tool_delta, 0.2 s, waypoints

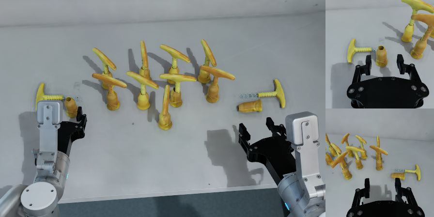R 188 705 387, -25 31 92, 96 0 27, 47. L -202 803 476, 0 31 95, 100 1 0, 46. Camera 870, 1 85 52, 100 -1 0

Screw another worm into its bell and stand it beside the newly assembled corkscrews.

R500500500500500500501 L495498506500500500501
